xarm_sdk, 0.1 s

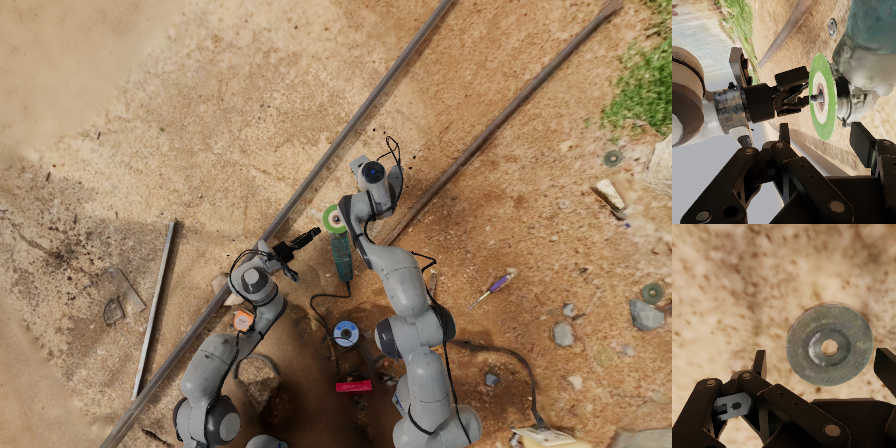R 759 -438 22, -1 -3 -100, -80 60 -1, 87. L 683 -201 121, 20 -96 -17, 13 20 -97, 55. Camera 609 -252 1548, 5 -2 -100, -39 -92 0
right.set_servo_cartesian([759.3, -437.7, 22.3, -179.1, -1.8, -126.7])
right.set_gripper_position(840)
left.set_servo_cartesian([683.2, -201.3, 121.5, -100.2, 9.4, -170.0])
left.set_gripper_position(528)

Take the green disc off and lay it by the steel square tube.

right.set_servo_cartesian([738.8, -435.0, 53.0, -180.2, -0.1, -139.6])
right.set_gripper_position(510)
left.set_servo_cartesian([683.2, -201.3, 121.5, -100.1, 9.5, -170.1])
left.set_gripper_position(523)
